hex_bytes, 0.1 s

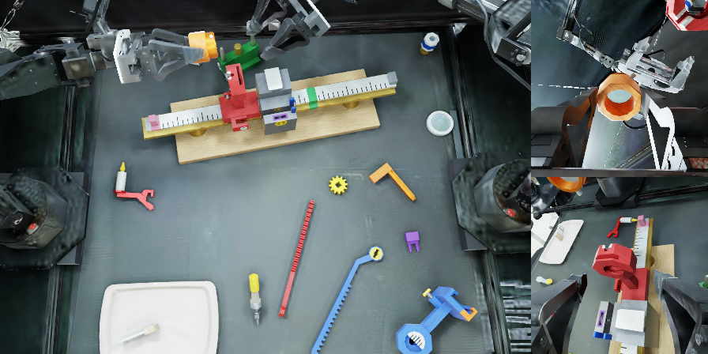R -11 649 422, -76 42 -49, -34 39 86, 65. L -107 577 364, 98 0 17, -13 68 72, 41. Camera 885, 0 96 27, 100 0 0

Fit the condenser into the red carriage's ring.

80080080080080080000089687E7E880D8087FEFFF
